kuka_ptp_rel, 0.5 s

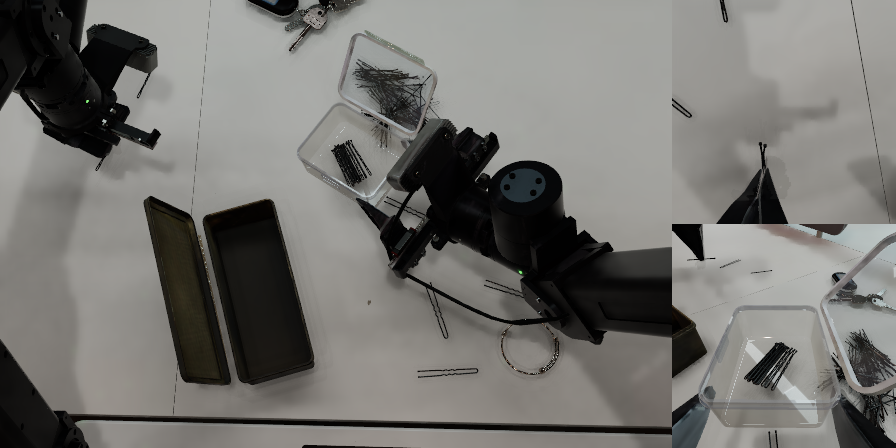R joints 37 102 32 50 -15 -8, 317 -8 69, 54 76 -36, 81 -58 0, 78. L joints 0 108 83 -63 -1 23, 354 305 59, -2 0 -100, -39 -92 1, 1. Camera 4 -1 844, 32 6 -95, 3 -100 -5

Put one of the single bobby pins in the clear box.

R: GRIP(50.0)
L: PTP_REL {A1 -15.79, A2 -1.02, A3 8.98, A4 -8.10, A5 3.69, A6 -37.31}
L: GRIP(0.0)
